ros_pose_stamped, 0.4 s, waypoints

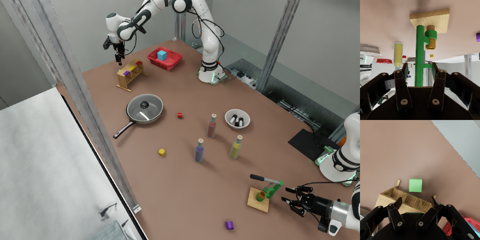R 527 -941 151, 1 0 -100, -68 -74 -1, 88. L 410 443 145, 22 -86 -46, 96 27 -3, 51. Camera 1019 443 1100, -39 -52 -76, -80 61 0
right_pose: {position: {x: 0.5270, y: -0.9413, z: 0.1510}, orientation: {x: -0.932, y: 0.363, z: -0.005, w: 0.004}}
right_gripper: {position: 0.0883}
left_pose: {position: {x: 0.4101, y: 0.4433, z: 0.1451}, orientation: {x: 0.511, y: 0.685, z: -0.323, w: 0.405}}
left_gripper: {position: 0.0508}

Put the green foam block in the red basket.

right_pose: {position: {x: 0.5473, y: -0.9457, z: 0.0938}, orientation: {x: -0.920, y: 0.392, z: 0.003, w: 0.002}}
right_gripper: {position: 0.0882}
left_pose: {position: {x: 0.4102, y: 0.4432, z: 0.1452}, orientation: {x: 0.512, y: 0.685, z: -0.323, w: 0.405}}
left_gripper: {position: 0.0503}
